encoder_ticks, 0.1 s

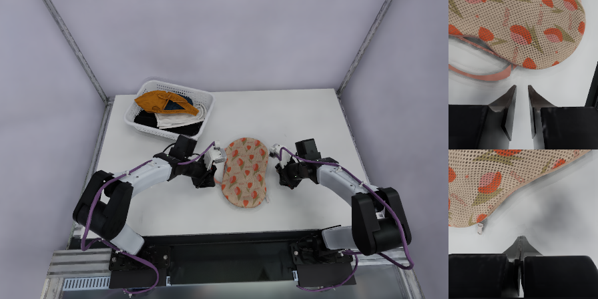R joints 11 78 37 -24 -24 -29, 252 -204 46, 32 47 -82, 73 -67 -10, 0. L joints -30 91 49 -15 38 28, 250 58 71, 7 -75 -66, -94 -27 20, 15. Camera -163 19 953, 53 -1 -85, -3 -100 -1
2167,2931,2474,1779,1774,1717,0,1705,3086,2608,1877,2479,2367,15

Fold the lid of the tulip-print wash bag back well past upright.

2167,2882,2395,1885,1687,1616,0,1766,3130,2618,1877,2635,2615,15
